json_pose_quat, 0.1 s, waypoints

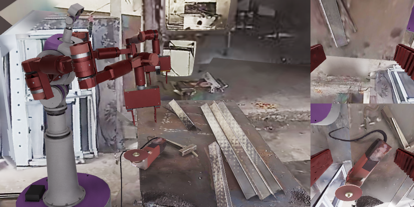R 516 -299 148, 9 -2 -100, 99 13 9, 92. L 558 305 156, 7 0 -100, -99 -11 -7, 92. Base. Head 0 32. Camera 635 -1890 816, -4 94 -34, 100 4 0
{"right": {"position": [0.516, -0.299, 0.148], "rotation": [0.040, 0.658, 0.752, 0.025], "gripper": 0.092}, "left": {"position": [0.558, 0.305, 0.156], "rotation": [0.022, -0.744, 0.667, -0.026], "gripper": 0.092}, "base": [0.000, 0.000, 0.000], "head": [0.000, 0.565]}

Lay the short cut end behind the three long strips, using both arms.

{"right": {"position": [0.516, -0.300, 0.148], "rotation": [0.041, 0.658, 0.751, 0.024]}, "left": {"position": [0.558, 0.305, 0.157], "rotation": [0.021, -0.748, 0.663, -0.024]}, "base": [0.005, -0.001, 0.005]}
